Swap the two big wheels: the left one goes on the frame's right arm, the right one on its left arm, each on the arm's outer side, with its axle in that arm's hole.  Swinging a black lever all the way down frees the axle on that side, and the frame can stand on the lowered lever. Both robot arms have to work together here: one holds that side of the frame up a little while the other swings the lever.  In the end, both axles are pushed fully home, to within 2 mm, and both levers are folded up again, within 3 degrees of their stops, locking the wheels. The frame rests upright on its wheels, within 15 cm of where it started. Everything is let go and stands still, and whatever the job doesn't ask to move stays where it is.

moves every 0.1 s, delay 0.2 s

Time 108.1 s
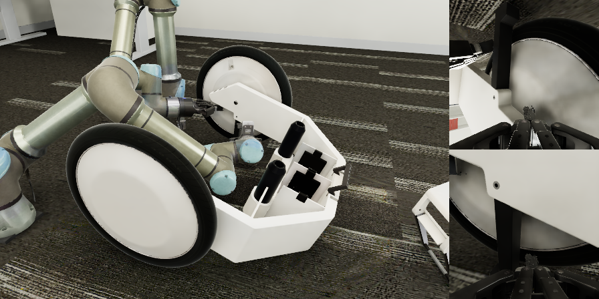C529 R522662559500535594600501500000 L500631569594514531469497595000

L500500500
L500509503
L500511502
L500514503
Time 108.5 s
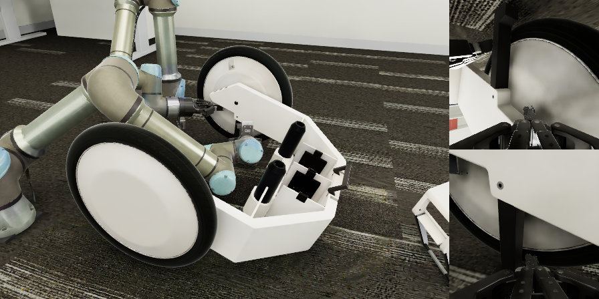C529 R522662559500535594600501500000 L500631569594514532469497595000

L500512503
L500503500
L500501499
hold
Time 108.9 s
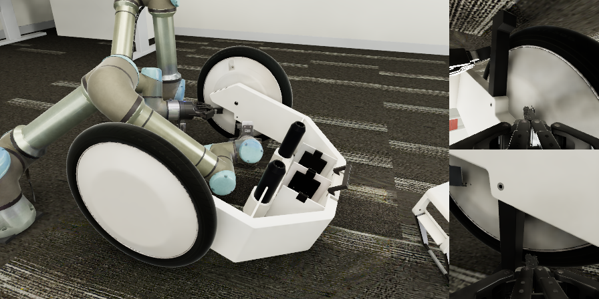C529 R522662559500535594600501500000 L500635570594514531469497595000

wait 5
L500498500
L500497499
L500495498
L500495498
L500495498
